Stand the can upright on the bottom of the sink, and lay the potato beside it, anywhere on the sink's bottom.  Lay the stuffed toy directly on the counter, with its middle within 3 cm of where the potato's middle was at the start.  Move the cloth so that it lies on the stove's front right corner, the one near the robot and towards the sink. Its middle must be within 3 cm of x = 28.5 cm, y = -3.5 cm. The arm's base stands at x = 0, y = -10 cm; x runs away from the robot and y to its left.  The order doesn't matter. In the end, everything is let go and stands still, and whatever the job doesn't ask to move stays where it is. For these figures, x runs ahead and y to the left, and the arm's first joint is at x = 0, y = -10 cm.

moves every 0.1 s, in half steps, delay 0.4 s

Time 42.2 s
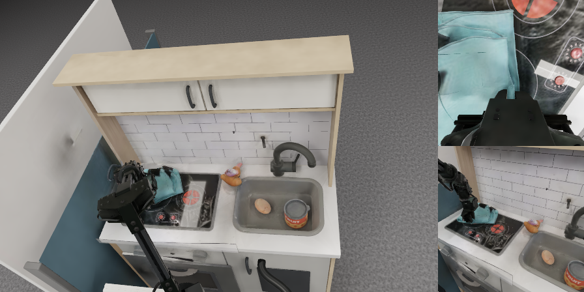C547 R411706395498600503477496597009

R501504496
R501504498
hold
R517478490500510500493
R535454484500522500493
R549458468502528501493
R552464462507528503493
R545470475507524503493
R543476478509524504493
R543480478512524503493
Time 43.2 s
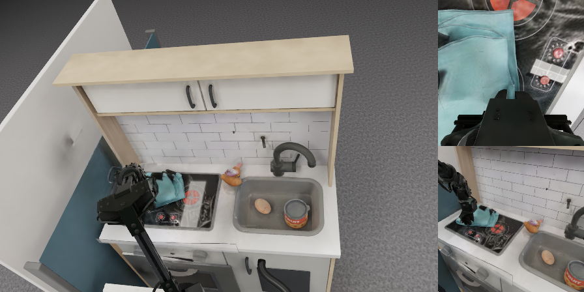C547 R415705388500600497485503599009

R541480478510522502493
R530480488510516502493
R526486495510512502493
R520490499510512502493
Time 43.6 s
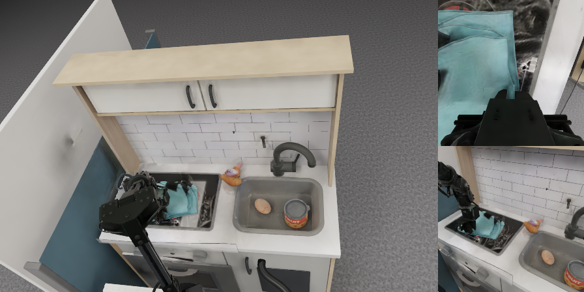C547 R424705378500600495501505600009

R519492501510512502493
R517492500508510501493
R514492501506510500493
R514494501506510502493
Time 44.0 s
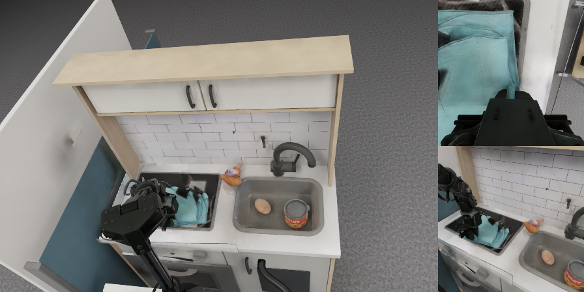C547 R429705374500600496509504600009

R514494501506508500493
R515494500506508500493
R512492503506506500493
R509490504506504500520
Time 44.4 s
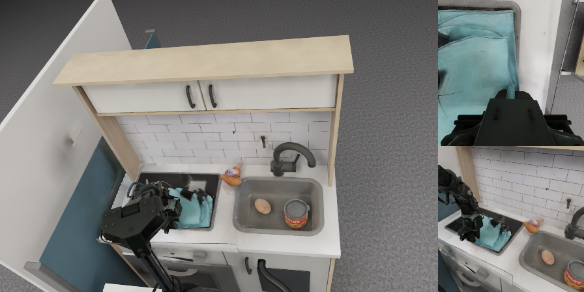C547 R431706373499600498514502599009

R507490505506504500520
R508490507506504500514
R506490511506504500500
R506490511506504500500
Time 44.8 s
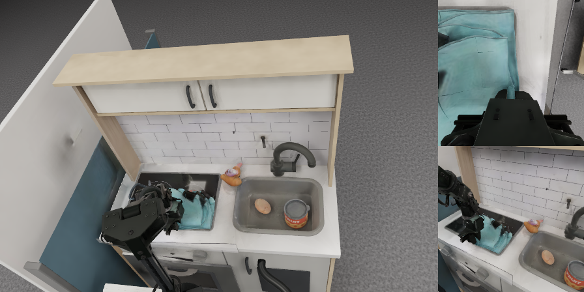C547 R432706372499600499515501599013

R503492508
R501494507
R500496504
R501496503
